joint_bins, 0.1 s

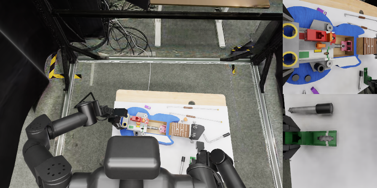R joints 31 -47 5 -99 -95 67 -46, 67 -361 43, -26 3 -96, -12 -99 1, 26. L joints -46 44 -88 -91 20 15 -37, 349 69 124, -7 -60 -79, -99 11 0, 88. Camera 59 -16 1364, 36 -1 -93, 3 -100 2

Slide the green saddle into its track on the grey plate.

128 128 128 127 128 128 128 0 128 128 128 128 128 128 128 112
